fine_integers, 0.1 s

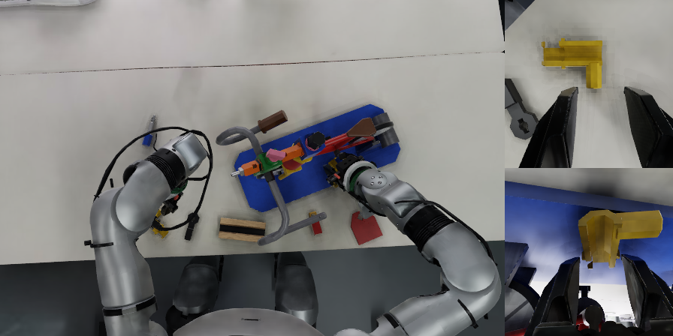R 316 -157 25, 43 31 -85, -61 80 -2, 30. L 220 190 31, -37 32 -87, 66 75 -1, 32. Camera 176 -7 862, 15 2 -99, 3 -100 -1
31579,-15676,2454,-8366,24620,2156,2984,22037,18999,3114,-9370,-24776,-2385,3175

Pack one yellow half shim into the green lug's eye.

31579,-15676,2454,-8370,24635,2152,3033,21384,18839,2213,-9448,-24836,-2124,3176
